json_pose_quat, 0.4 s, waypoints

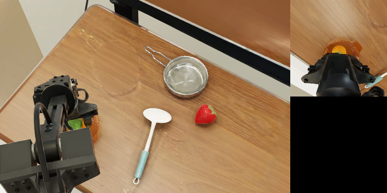R 200 179 47, 0 -1 -100, 67 -74 1, 41. Camera -22 -110 857, 38 22 -90, 50 -87 0
{"arm": {"position": [0.200, 0.179, 0.047], "rotation": [0.003, 0.932, 0.362, -0.001], "gripper": 0.041}}

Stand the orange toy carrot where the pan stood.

{"arm": {"position": [0.199, 0.178, 0.047], "rotation": [0.004, 0.932, 0.363, -0.003], "gripper": 0.017}}
